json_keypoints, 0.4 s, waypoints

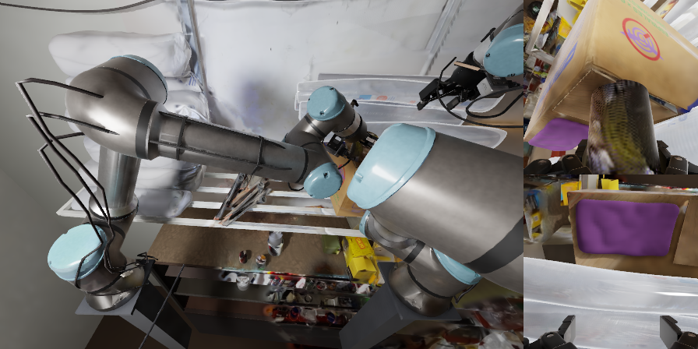R 374 -526 982, 48 -1 -88, 1 100 -1, 87. L 334 -333 882, 45 -66 -60, 83 56 1, 69. Camera -254 2 1236, 76 2 -65, 2 -100 -1
{"right": {"points": [316.7, -524.5, 1087.0, 374.1, -579.3, 982.2, 374.8, -472.0, 981.5]}, "left": {"points": [280.4, -253.4, 953.2, 371.3, -308.4, 881.9, 297.5, -358.0, 881.4]}}

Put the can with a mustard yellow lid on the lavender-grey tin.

{"left": {"points": [280.2, -252.7, 965.4, 354.4, -319.5, 894.5, 314.3, -346.4, 894.4]}}
